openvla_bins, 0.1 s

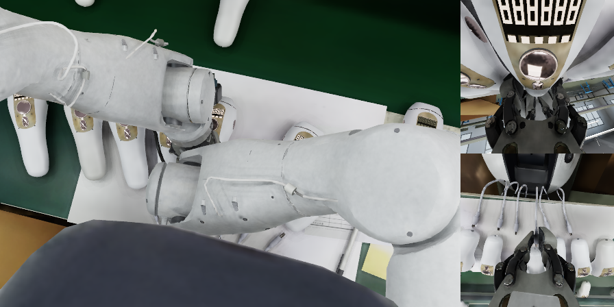R -62 124 908, -3 30 95, -99 -15 2, 9. L -42 24 934, 15 43 89, 97 9 -21, 54. Camera 974, 0 -16 -99

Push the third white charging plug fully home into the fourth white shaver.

128 127 129 128 128 128 0 128 128 128 128 128 128 85
